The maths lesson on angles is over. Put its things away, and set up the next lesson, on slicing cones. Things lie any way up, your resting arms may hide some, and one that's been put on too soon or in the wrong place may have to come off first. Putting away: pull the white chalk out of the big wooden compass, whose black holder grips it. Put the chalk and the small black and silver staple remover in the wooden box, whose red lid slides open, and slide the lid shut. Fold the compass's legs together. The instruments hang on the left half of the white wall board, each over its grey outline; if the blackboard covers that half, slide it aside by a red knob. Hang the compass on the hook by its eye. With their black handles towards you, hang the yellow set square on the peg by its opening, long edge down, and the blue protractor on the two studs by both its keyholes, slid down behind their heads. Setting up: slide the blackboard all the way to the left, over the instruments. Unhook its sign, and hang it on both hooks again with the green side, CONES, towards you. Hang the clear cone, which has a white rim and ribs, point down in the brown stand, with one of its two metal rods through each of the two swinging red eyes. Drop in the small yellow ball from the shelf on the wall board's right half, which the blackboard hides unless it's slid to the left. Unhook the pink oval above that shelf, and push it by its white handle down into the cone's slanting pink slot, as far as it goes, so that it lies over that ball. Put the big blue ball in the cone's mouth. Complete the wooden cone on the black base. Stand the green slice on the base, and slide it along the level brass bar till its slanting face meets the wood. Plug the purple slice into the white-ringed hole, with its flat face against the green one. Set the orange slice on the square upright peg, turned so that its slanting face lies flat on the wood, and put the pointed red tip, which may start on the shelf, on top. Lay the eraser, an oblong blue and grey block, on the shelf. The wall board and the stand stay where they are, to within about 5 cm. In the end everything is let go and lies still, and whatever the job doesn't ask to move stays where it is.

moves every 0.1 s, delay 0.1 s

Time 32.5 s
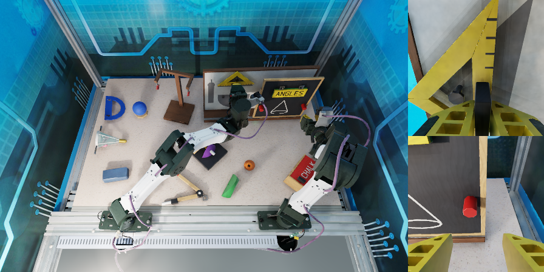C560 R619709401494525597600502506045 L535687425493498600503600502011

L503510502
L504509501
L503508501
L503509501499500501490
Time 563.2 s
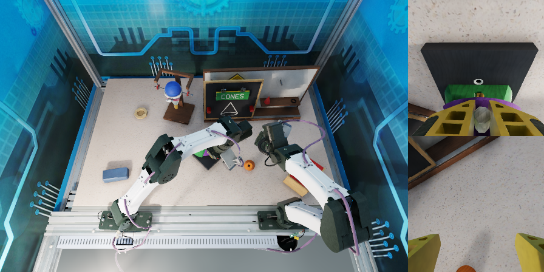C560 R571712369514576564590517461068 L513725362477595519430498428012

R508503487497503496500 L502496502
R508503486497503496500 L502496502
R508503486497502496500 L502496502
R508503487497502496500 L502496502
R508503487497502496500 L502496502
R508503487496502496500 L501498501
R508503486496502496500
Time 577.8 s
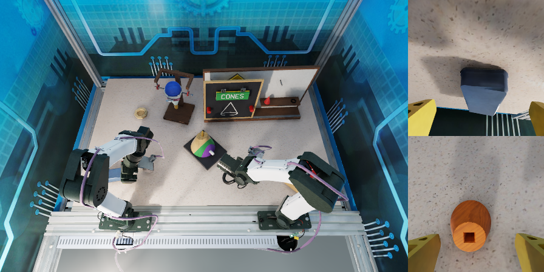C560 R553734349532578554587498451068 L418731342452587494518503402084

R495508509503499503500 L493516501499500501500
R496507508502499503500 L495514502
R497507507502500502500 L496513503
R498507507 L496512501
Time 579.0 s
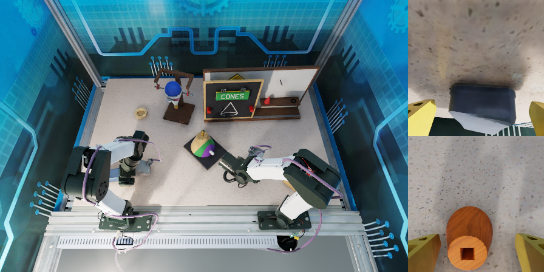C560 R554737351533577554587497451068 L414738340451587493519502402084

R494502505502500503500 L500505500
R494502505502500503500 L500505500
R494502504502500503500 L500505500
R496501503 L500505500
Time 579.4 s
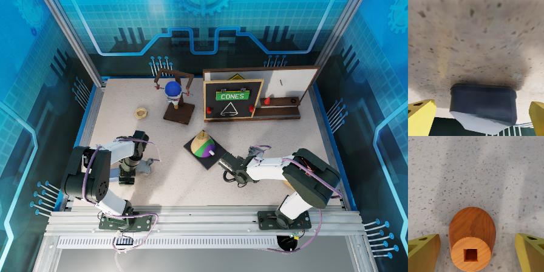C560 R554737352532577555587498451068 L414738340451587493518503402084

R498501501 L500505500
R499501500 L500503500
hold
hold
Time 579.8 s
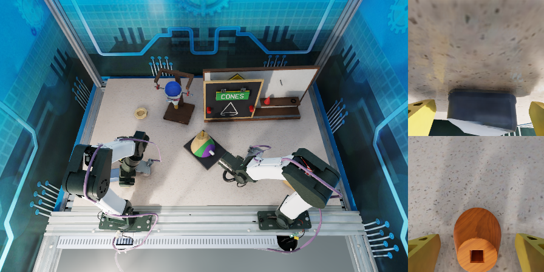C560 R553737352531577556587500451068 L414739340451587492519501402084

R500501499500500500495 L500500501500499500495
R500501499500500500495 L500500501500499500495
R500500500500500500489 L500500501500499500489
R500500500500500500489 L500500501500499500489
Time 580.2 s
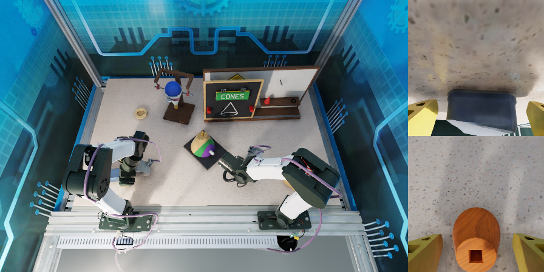C560 R553737352531577556587500451061 L414739340451587491519501402078

R500500500500500500489 L501499501500499500489
R500500500500500500489 L501499501500500500489
R500500500500500500489 L501499502500500500489
R500500500500500500489 L501499502500500500489
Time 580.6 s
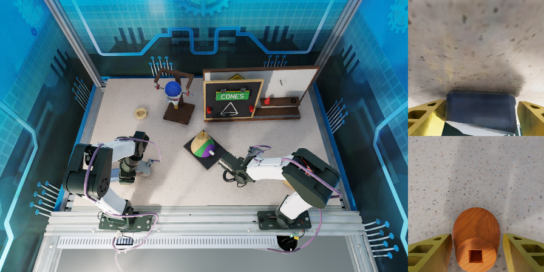C560 R553737352531577556587500451044 L414739340451587491519500402061

R500500500500500500489 L501499502501500500489
R500500500500500500489 L501499502501500500489
R500500500500500500495 L501499502501500500489
R500500500500500500495 L501499502501500500489
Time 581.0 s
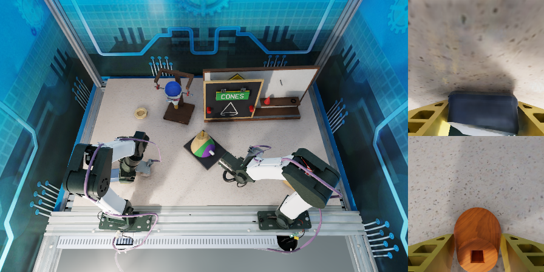C560 R553737352531577556587500451041 L414739340451587491519500402052

R500500500500500500495 L501499502501500500489
R499500500500500500505 L501499502501500500495
L501499502501500500495
L501499502501500500495
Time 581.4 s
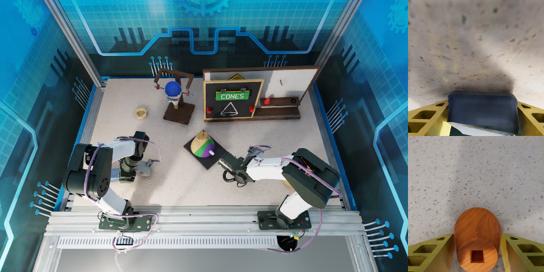C560 R553737352531577556587500451041 L414739340451587491519500402051

L501499502501500500505
L501499502
L501499502
L500499501
hold
hold
L500499501
L500499501
L501499501
L501499501
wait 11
R503490497498500498500
R507479494496499496500
R503469496497499498500
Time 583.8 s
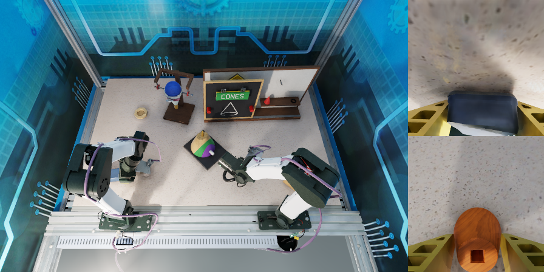C560 R553737352532577555587498451041 L414739340451587491519501402051

R498462499499498501500
R496468497496494500500
R497478493492491498500
R492477493489485496500
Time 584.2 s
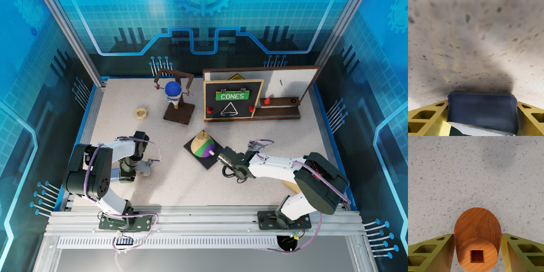C560 R552728353531577555588498452041 L414739340451587491519501402051

R485470497488480497500
R473453506490476500500
R466442511492474502500
R468446511493475501500
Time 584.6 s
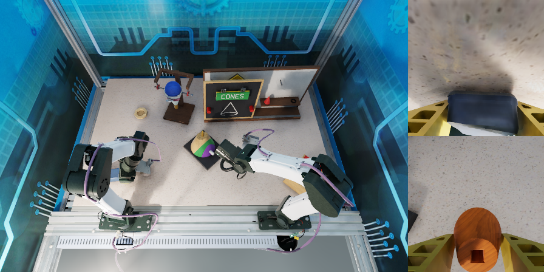C560 R545718355524581554594493468041 L414739340451587491519501402051

R474454508493478500500
R484471500491479497500
R489482495489480496500
R484483495487476495500
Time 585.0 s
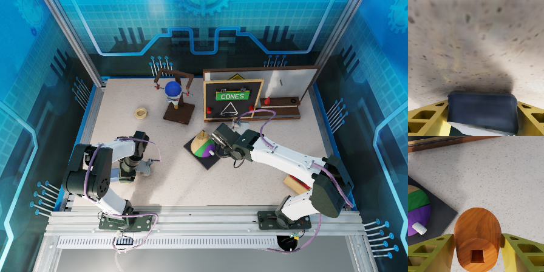C560 R536704360512583555599494488041 L414739340451587491519501402051

R476477498485472496500
R464466504485467498500
R457461508485463500500
R455466508484461499500
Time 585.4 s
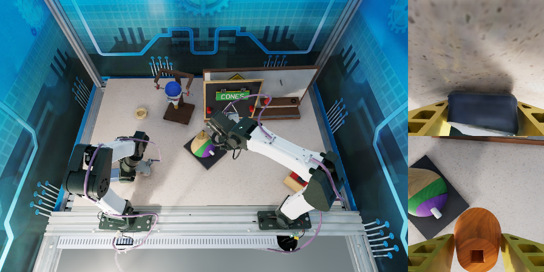C560 R528695362503588547599490513041 L414739340451587491519501402051

R456472506483459499500
R458481505484461498500
R459485506485462499500
R463490505487468500500
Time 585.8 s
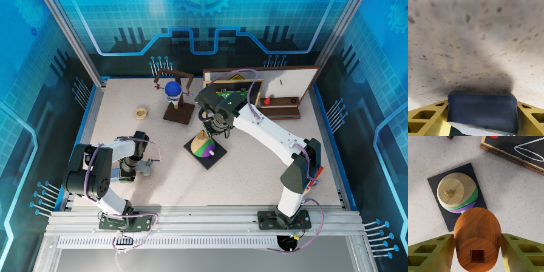C560 R512686369490593534588492546041 L414739340451587491519501402051

R467493505489472502500
R473495504493479503500
R476494506497484506500
R486505501497489505500
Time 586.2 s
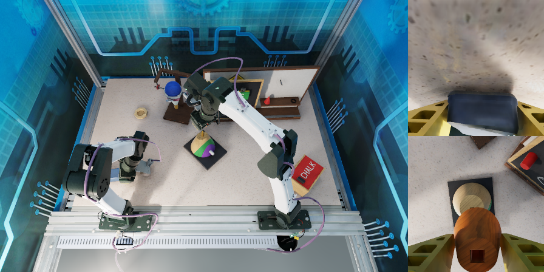C560 R501684374484595526575495566041 L414739340451587491519501402051

R494516498496492503500
R498521496495495502500
R498517496496496503500
R495503499500497506500
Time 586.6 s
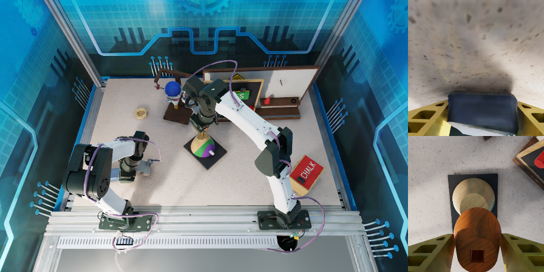C560 R502691374487597519572496570041 L414739340451587491519501402051

R493494500501497507500
R492488500502497508500
R492486500502497508500
R493486500502498508500
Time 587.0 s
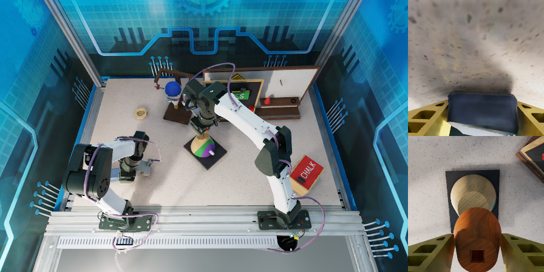C560 R502694374488598518571496570041 L414739340451587491519501402051

R493486499502498508500
R493486500502498508500
R493486499502498508500
R493486499502498508500
R493486499502498508500
R493486499502498508500
R494486499502498508500
R494487498502498508500
R494487498501498507500
R494486498501498507500
R494485498502498508500
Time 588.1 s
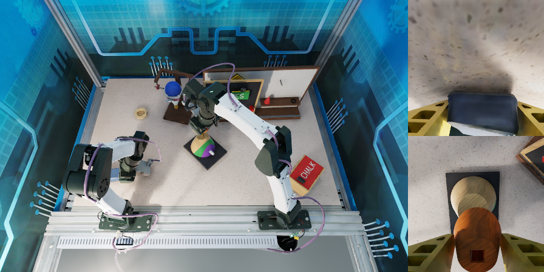C560 R501695374488598518571496570041 L414739340451587491519501402051

R494485498502498508500
R494485498501498508500
R494485498501498507500
R494485498501498507500
R495485498501498507500
R495485498501498507500
R495485498501498507500
R495485498501498507500
R495485498501498507500
R495485498502498507500
R496486499502498506500
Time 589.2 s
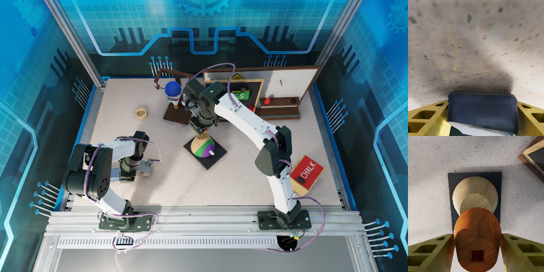C560 R501694374486598517571498570041 L414739340451587491519501402051

R497488500503499505500
R497494500502499503500
R498497501
R498498500
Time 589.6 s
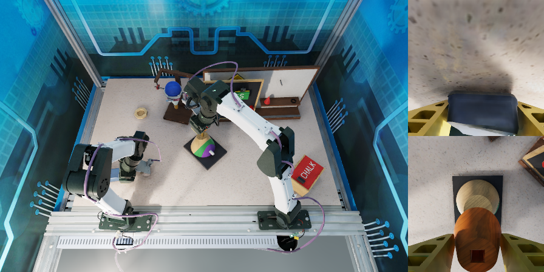C560 R500691373483597518571499571041 L414739340451587491519501402051

R498498500
R498498500
R497502503
R496506504502500503500
R497506504502500503500
R499508503
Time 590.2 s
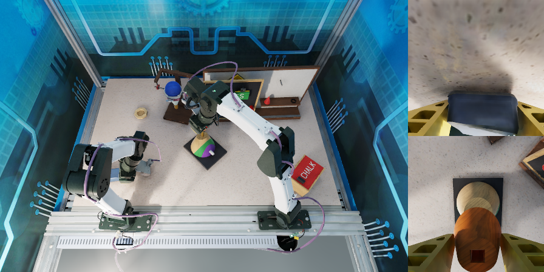C560 R500692374482596519571500571041 L414739340451587491519501402051

R498506503501500502500
R499506502
R499504501
R500505500500500500500
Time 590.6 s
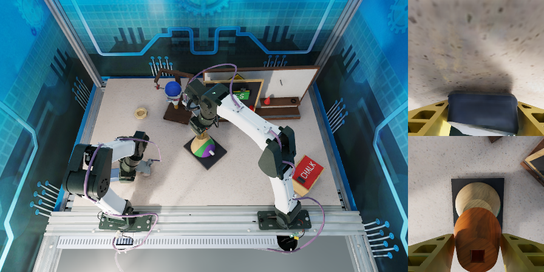C560 R500695374481596519571500571041 L414739340451587491519501402051

R501505499
R501504499
R501503499
hold
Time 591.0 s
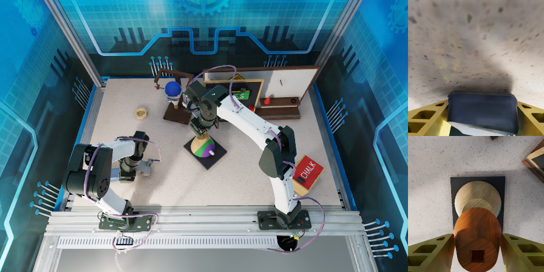C560 R500697374482597518571500571041 L414739340451587491519501402051

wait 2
R499501501
R499502502
R499504501
R499505501
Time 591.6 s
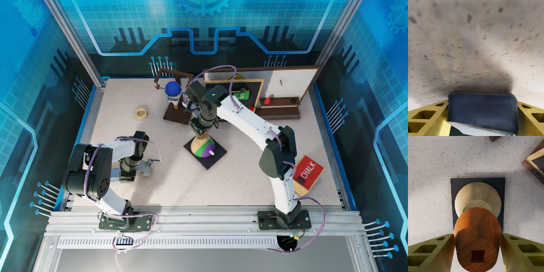C560 R500697374481596519571500571041 L414739340451587491519501402051

R500507501
R499506501
R499506501501500501500
R499506502
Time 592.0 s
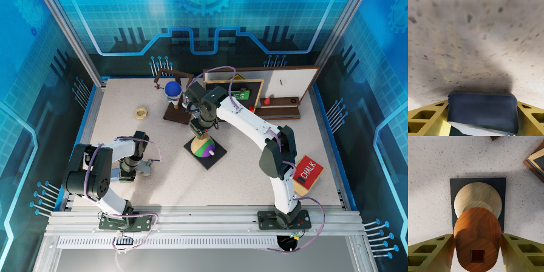C560 R500699374481596519571500571041 L414739340451587491519501402051

R499507502
R498507502
R499506502
R499507502
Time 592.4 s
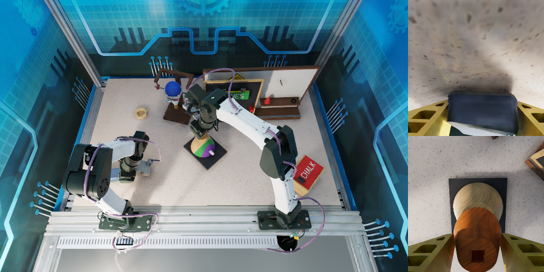C560 R500701374481596519571500571041 L414739340451587491519501402051

R499507502
R499506501
R499507501
R499507501
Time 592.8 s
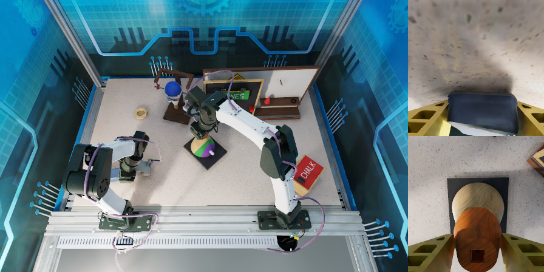C560 R500704374481596519571500571041 L414739340451587491519501402051

R499506501
R499507502
R499507502
R499507501
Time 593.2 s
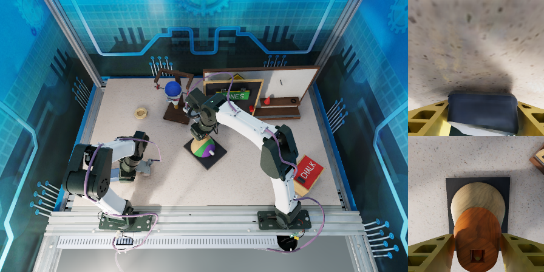C560 R500706374481596519571500571041 L414739340451587491519501402051

R499507501
R500507500
R500506500
R500504500
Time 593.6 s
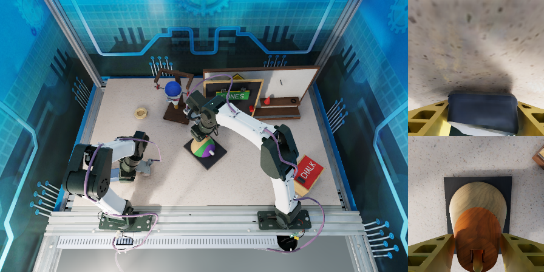C560 R500709374481596519571500571041 L414739340451587491519501402051

R500504500500500500500
R501504500
R501503500
R501503500
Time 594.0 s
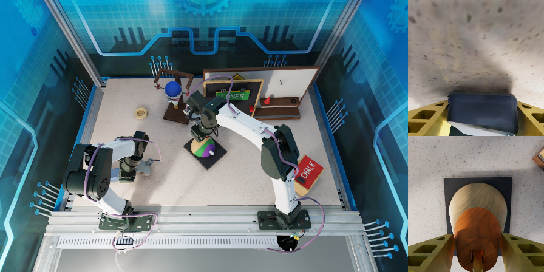C560 R500709374480596520571500571041 L414739340451587491519501402051

R501503500
R501503500
R501503500
R501503500
R501503500
R501503499
R501503499
R501503499
R501503499
R501503499
R501503500
R501503500
R500503499
R500503499
R501503499
R501503500
R500503499
R501503499
R501503500
R501503500
R500503499
R500503499
R502503498499500498518
R503504497498500498518
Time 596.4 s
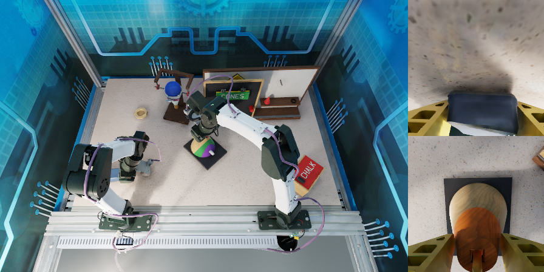C560 R500709374480596520571500571044 L414739340451587491519501402051

R507497493497500497511
R510490490496500496500
R511479488496500496500
R510468490498501498500
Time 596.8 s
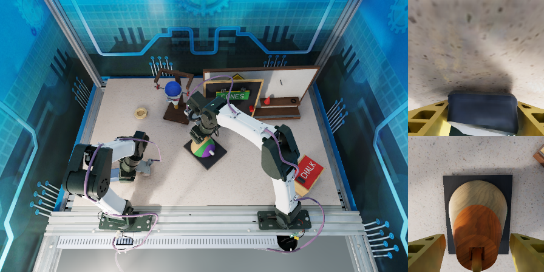C560 R501709373482597518571500571058 L414739340451587491519501402051

R511449496503503503500
R515437501507505506500
R523437505508507507495
R527443509508509507495
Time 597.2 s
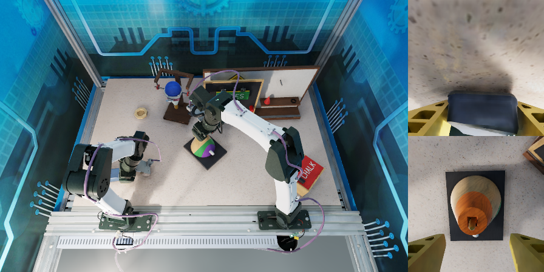C560 R504698373480596521572500569057 L414739340451587491519501402051

R524459510507508506493
R517471511506507505495
R516475517508507507500
R519475524512509509500
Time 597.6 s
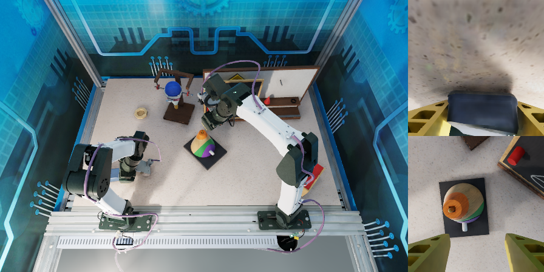C560 R511687377475592529577500564049 L414739340451587491519501402051

R526478530514511510500
R529480532515511511500
R529483534515511510500
R517485527513507508500
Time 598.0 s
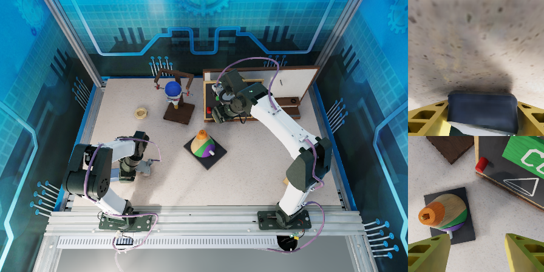C560 R522684385474587541584500554049 L414739340451587491519501402051

R517486525513506508500
R521488525514506508500
R528489525515508508500
R523486524514507507500
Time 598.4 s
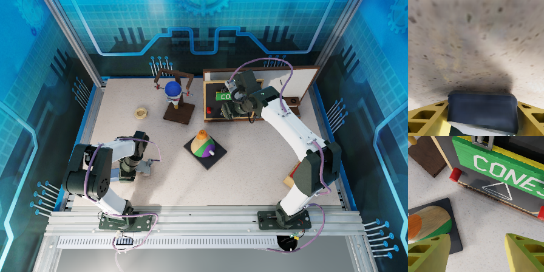C560 R532685391474583550589501546049 L414739340451587491519501402051

R522483523515506507500
R524483523516506507500
R530485522517508507500
R525484520515507505500
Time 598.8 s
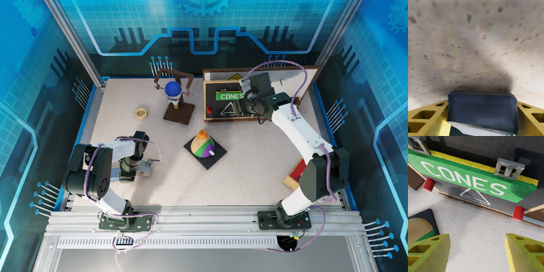C560 R543686396476577560593501537049 L414739340451587491519501402051

R524484518516506505500
R527486517516506504500
R534490515516508504500
R525487515514506504500
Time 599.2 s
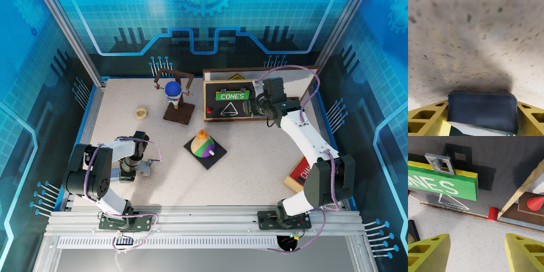C560 R552687399479571567596501529049 L414739340451587491519501402051

R522490514514506503500
R522495514514505503500
R516495511512504502500
R515488515514504502500
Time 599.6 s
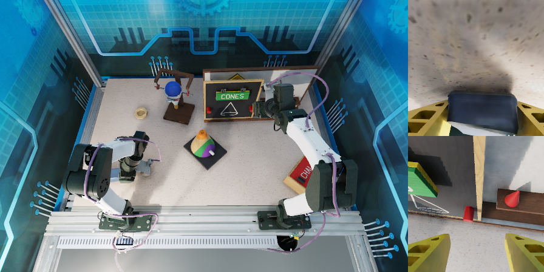C560 R564691400485566574598501519049 L414739340451587491519501402051

R509478520518503502500
R513488523518504502500
R519500524517506502500
R517503521514505501500
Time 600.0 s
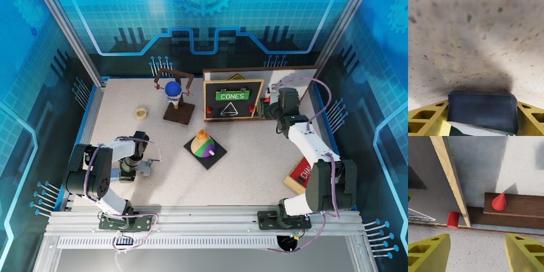C560 R569693403488559580599500514049 L414739340451587491519501402051

R514511520511504501500
R510516519509504501500
R510519517507504501500
R509517515506503501500
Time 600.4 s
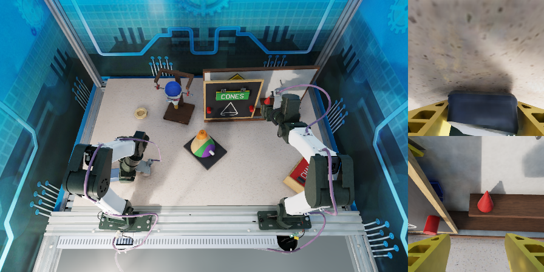C560 R574700405492554584600500510049 L414739340451587491519501402051

R506508518506503501500
R503503521506502501500
R501502521505501501500
R501501520505501501500
